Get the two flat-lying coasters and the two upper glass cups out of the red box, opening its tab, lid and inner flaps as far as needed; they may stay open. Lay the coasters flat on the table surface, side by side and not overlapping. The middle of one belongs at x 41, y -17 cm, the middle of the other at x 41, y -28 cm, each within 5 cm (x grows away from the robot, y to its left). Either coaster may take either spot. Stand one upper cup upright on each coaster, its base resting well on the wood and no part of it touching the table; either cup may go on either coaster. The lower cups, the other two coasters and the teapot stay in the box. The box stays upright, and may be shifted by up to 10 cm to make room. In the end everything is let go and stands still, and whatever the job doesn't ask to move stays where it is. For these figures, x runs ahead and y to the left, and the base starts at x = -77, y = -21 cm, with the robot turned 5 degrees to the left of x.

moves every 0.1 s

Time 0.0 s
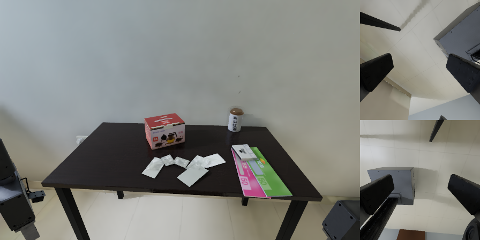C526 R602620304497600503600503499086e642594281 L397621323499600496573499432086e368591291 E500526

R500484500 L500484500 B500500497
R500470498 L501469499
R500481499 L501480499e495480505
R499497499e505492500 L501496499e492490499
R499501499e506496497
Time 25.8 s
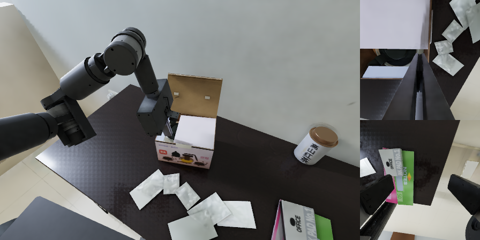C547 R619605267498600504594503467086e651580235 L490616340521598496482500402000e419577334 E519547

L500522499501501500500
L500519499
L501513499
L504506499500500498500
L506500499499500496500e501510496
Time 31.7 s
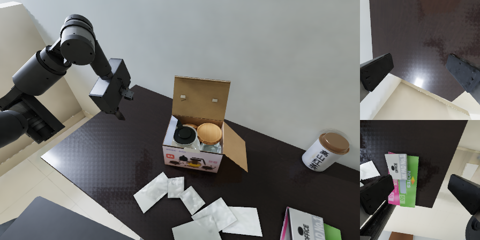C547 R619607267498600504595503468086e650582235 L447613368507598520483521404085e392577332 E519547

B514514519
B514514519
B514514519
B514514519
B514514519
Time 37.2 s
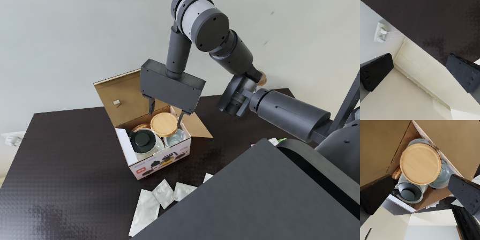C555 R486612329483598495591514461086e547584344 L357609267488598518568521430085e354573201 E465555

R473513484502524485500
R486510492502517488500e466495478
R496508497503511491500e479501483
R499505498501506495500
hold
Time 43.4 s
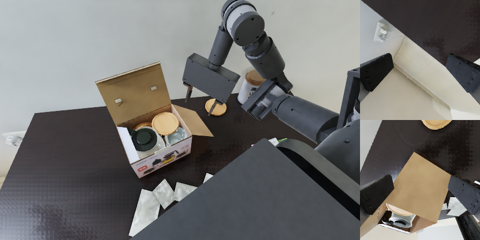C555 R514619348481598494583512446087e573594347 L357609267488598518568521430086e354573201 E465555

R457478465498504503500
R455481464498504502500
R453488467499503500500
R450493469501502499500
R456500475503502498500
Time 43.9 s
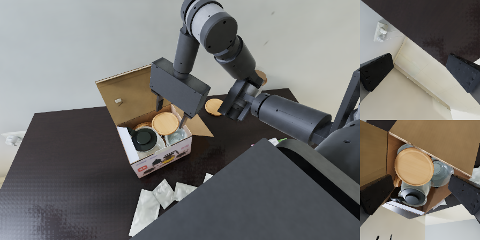C555 R490613330480598494579512440087e549588344 L357609267488598518568521430086e354573201 E465555

R462506479503501498500
R478510489503500497500e478502484
R492512496503499497500e487507487
R498507498
hold
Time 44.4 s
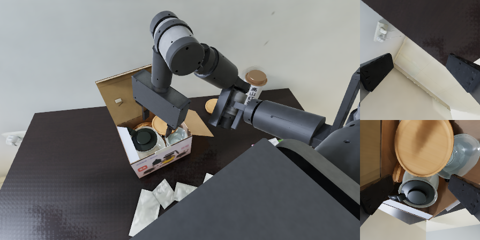C555 R481617326484599499579512440087e540588338 L357609267488598518568521430086e354573201 E465555

hold
hold
R501506502500500494500
R501512503501500488500
R501513502501500489500
R501512501501500492500
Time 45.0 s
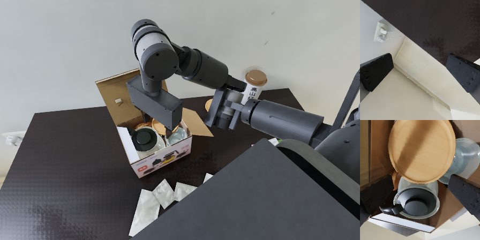C555 R482622327497600500580502440087e537586336 L357609267488598518568521430086e354573201 E465555

R501512501501500496500
R500512501
R503507505
R506501509
R504499506500500500483
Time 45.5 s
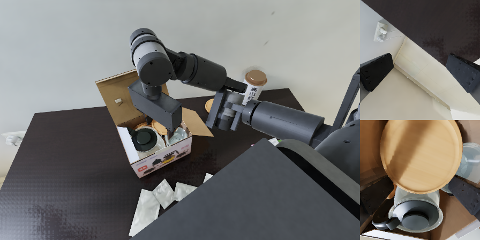C555 R483626329500600500580500440087e537587336 L357609267488598518568521430086e354573201 E465555

R501499502500500500483e499503497
R500499501500500500485e498503496
R500500500500500500485
R500500500500500500485
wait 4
R500492500
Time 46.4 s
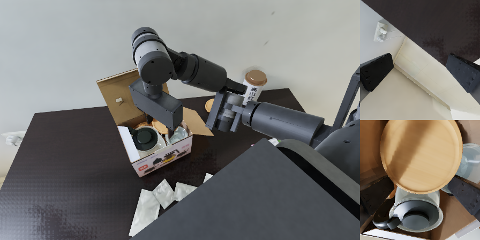C555 R483625330499600500580501440086e537588336 L357609267488598518568521430086e354573201 E465555

R500484500
R500481498500504501490
R499481496500507503490
R499480498501512505490
R500479500501517506490
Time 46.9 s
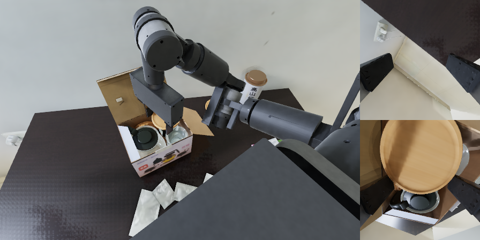C555 R483617329496600501572504431086e535585336 L357609267488598518568521430086e354573201 E465555

R508485506500512506490
R516491512500506505490
R522497516500502504490e525504515
R525500519500499504490e530506517
R526502520500498504490
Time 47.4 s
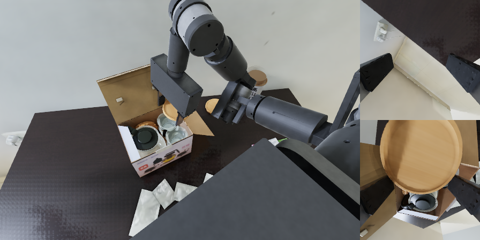C555 R492612335486599502564511424086e544587341 L357609267488598518568521430086e354573201 E465555

R526503519500497503490
R526504519499495502490
R525505519499494503490
R525506520500495503490
R525507520500494502490e536502508
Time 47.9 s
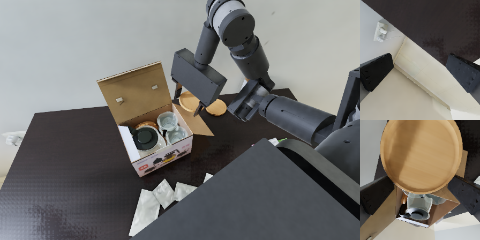C555 R507615347480598500571514431086e562592346 L357609267488598518568521430086e354573201 E465555

R522508522499492501490e534499507
R519508524499492500490
R510510525498490499490
R502512525498489498490
R486513522497489495490
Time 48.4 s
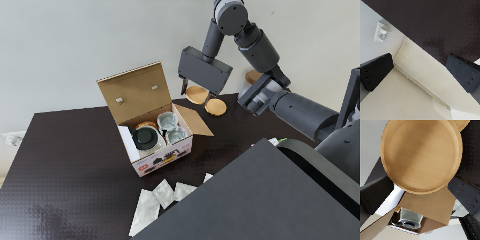C555 R512621360483598493584510447086e571591349 L358609267488598518568521430086e354573201 E465555

R473514519497488493490
R472516516498484493490
R474518513499481494490e463487496
R486521508501479497490e478500493
R498523502502478500490
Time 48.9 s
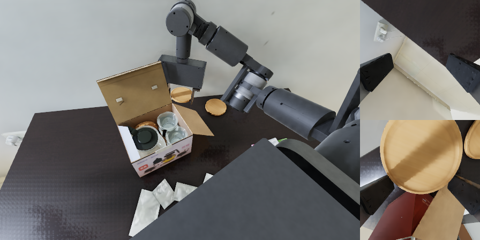C555 R500630366496599488597502476086e557584349 L357609267488598518568521430086e354573201 E465555

R509522499502479502490
R515521497502479504490
R518522497502483503490
R518522497503486502490e521523491
R514519497504496500490e514521489
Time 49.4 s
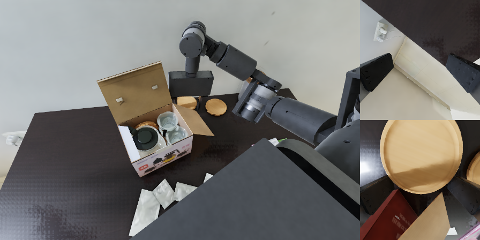C555 R508643365495600492599506513086e567594346 L357609267488598518568521430086e354573201 E465555

R510516498504505499490
R506512499505513497490
R502510499505521495490
R501509501503514497490
R500510500501506499490
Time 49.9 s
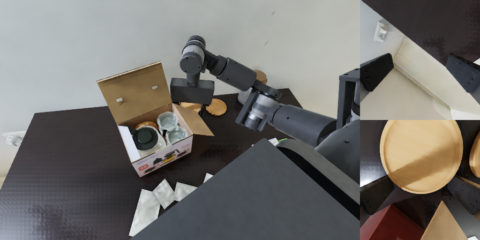C555 R510649365499600500599501489086e568600342 L357609267488598518568521430086e354573201 E465555

R500506498500503500514
R499500496
R499499498
hold
hold
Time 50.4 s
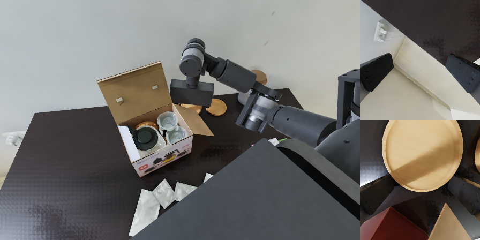C555 R510650365499600500599501488087e568600342 L357609267488598518568521430086e354573201 E465555

hold
R500487498499503499500
R500475496498507498500
R499470498496512498495
R499470499495517498495
R496471497495525500478
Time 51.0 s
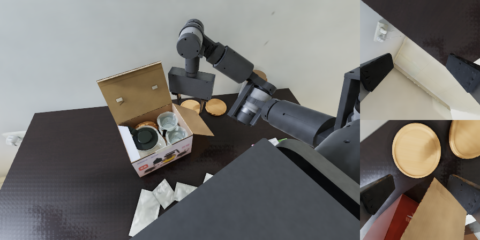C555 R510637363501600494593497464076e562595344 L357609267488598518568521430086e354573201 E465555

R494473495495532502479
R494477494496534503470
R494480492497534504475
R493479488497534503478
R492477485496535501483
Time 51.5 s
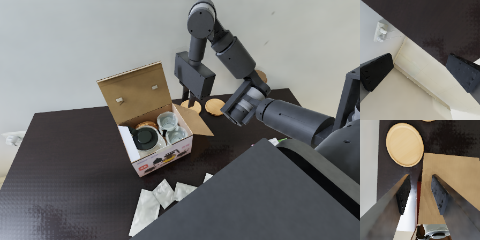C555 R507625358490599489549495413029e557595343 L357609267488598518568521430086e354573201 E465555

R491475479496535499491
R491474475496535498495
R485478474497535497500e479493494
R480481473497535496500e479490494
R473489475499535496500
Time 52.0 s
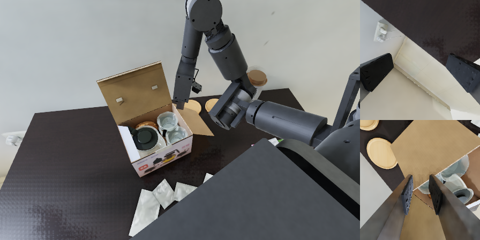C555 R499614345487599491479488403023e544593338 L357609267488598518568521430086e354573201 E465555

R466495476501534495500
R464500477502534494500
R463504479502534494500e477487488
R472505485503530495500e486487495
R482506491504525495500
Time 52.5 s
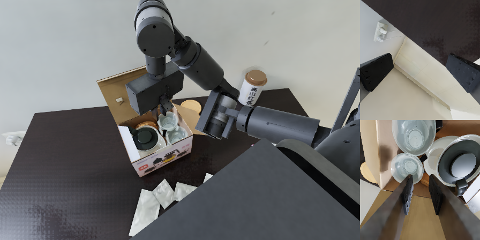C555 R483615334495600501425497434023e531588330 L357609267488598518568521430086e354573201 E465555

R491506496504521496500
R498506499504517496500
R500503500502509498500e502495505
Re505495509
hold
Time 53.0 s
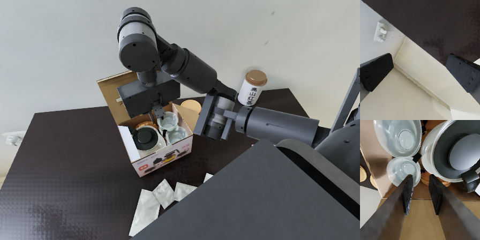C555 R481617334500600505413503451023e529587329 L357609267488598518568521430086e354573201 E465555

hold
hold
hold
hold
R501511502499499498500
R503522503498499496500
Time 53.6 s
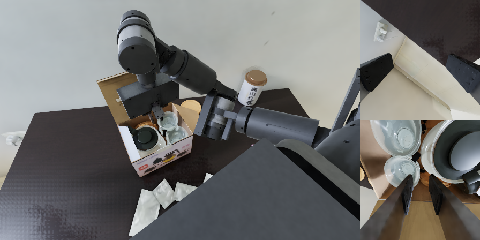C555 R481620334501600505414503450023e530588329 L357609267488598518568521430086e354573201 E465555

R503522503498500497500
R502519502e511503508
R501518501e511502508
R501518501
R500509500499500499493
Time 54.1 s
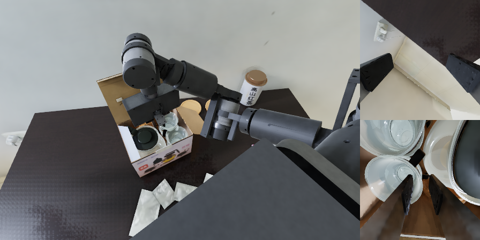C555 R482630335504600503414505450021e534591331 L357609267488598518568521430086e354573201 E465555

R501501501500500499493
R500499500500500500488
R500500500500500500489
R500500500500500500493
R500499500500500500495
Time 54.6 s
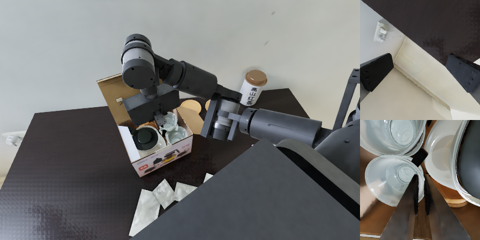C555 R482631335504600503414505450006e534591331 L357609267488598518568521430086e354573201 E465555

R500499500500500500495
R500500500500500500495
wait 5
R500485500500501501495
R500470500
R500468500497505504495
R499471499494510508495
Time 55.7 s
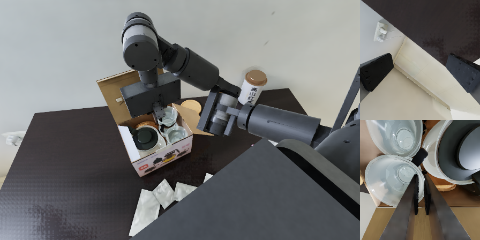C555 R482620335499600499411499455006e533587333 L357609267488598518568521430086e354573201 E465555

R499472500494512509495e509491514
R499472500494512510495e511491515
R504474503494509510495
R508475505495507510495
R516482509497501509495
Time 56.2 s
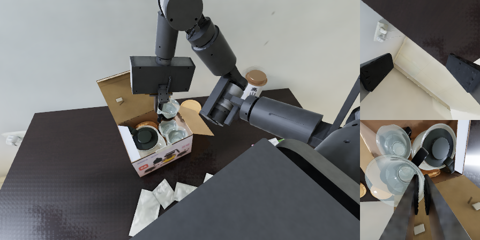C555 R483607335481598491406480472006e537585338 L357609267488598518568521430086e355573201 E465555

R523489513499495507495e527502518
R526497515501491504495e531501518
R528502516503488503495
R527504516503488501495
R527506516503487500495
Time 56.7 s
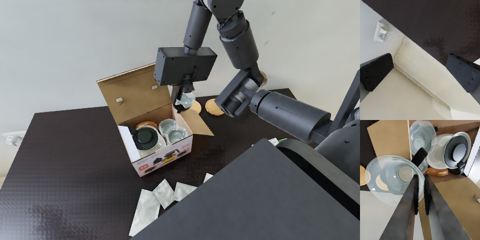C555 R498606344476596489416474452006e552587346 L357609267488598518568521430086e355573201 E465555

R526508516503487500495
R526509517503488499495e530499510
R530512525503486496495e532495511
R535516533504483493495
R538522535505483491495
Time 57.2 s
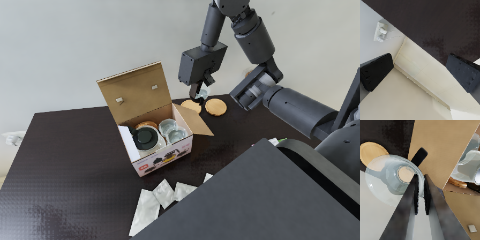C555 R512612356484598490432482429006e565587350 L357609267488598518568521430086e354573201 E465555

R540526535505483489495
R542527522506485491495
R542527509507487494495
R536530503507488496495
R528532500507489498495
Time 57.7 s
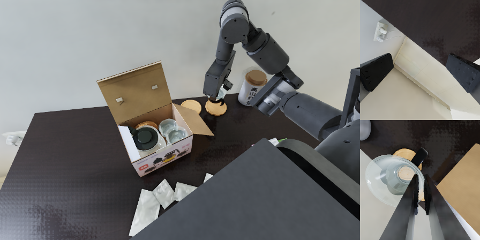C555 R534629366500600501455501411006e583592348 L357609267488598518568521430086e354573201 E465555

R515531500504492498495
R505530500502494498495
R502516500502497499495
R501503499
hold
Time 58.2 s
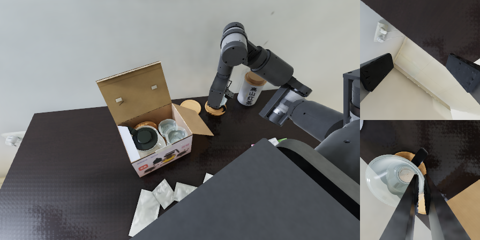C555 R537638366501600505462506408006e590597345 L357609267488598518568521430086e354573201 E465555

hold
hold
R501503503
R501508504
R501508502
R500507501
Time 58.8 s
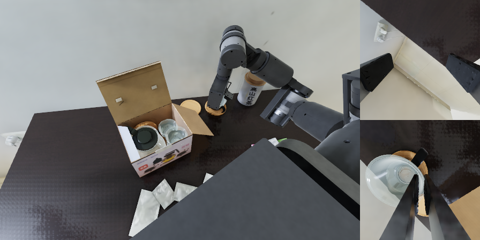C555 R537641367501600506462506408006e591597344 L357609267488598518568521430086e354573201 E465555

R500503501499500500517
R500500500499500500517
R500499500500500500506
hold
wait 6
R500487500500499500500
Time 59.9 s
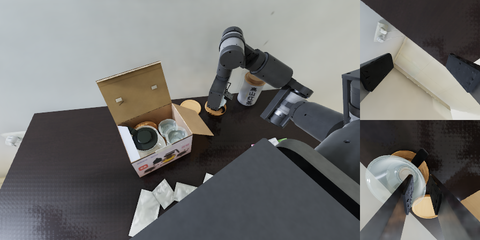C555 R537640367502600505462505408022e590597344 L357609267488598518568521430086e354573201 E465555

R500473500
R498472499500496501500
R496476497500492500500
R487478489499490500500
R477479481498489500500
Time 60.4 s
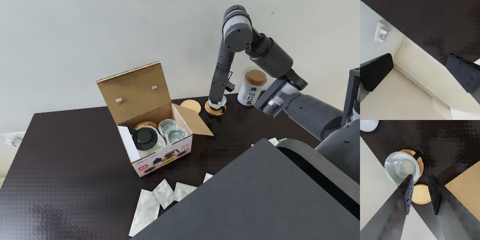C555 R534628364501600504473504404022e583592348 L357609267488598518568521430086e354573201 E465555

R467478471498486500500
R459476465498483501500
R457476463498482501500
R456476462499483502500
R455483462499483501500
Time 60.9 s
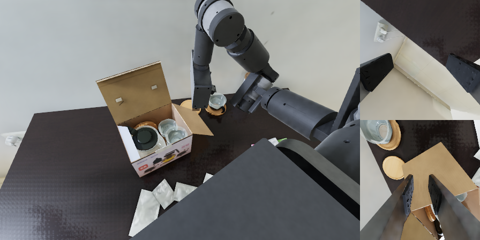C555 R512616344499600501504501400022e560586349 L357609267488598518568521430086e354573201 E465555

R454490462498483500500
R459497467498485500500
R466501473498486500500
R481506484498489499500
R493510494498491499500
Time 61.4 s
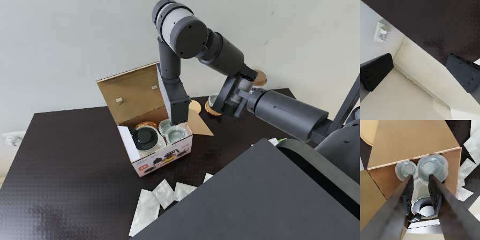C555 R495616330500600497531497405022e544582344 L357609267488598518568521430086e354573201 E465555

R498506499499495499500
Re497504496
Re497504496
hold
hold
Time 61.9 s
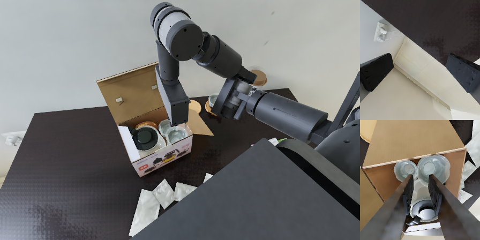C555 R494617331501600496532496406022e544584343 L357609267488598518568521430086e354573201 E465555

hold
R501511501499501500500
R502523501
R502524501
R501521500
R500519500e503516491
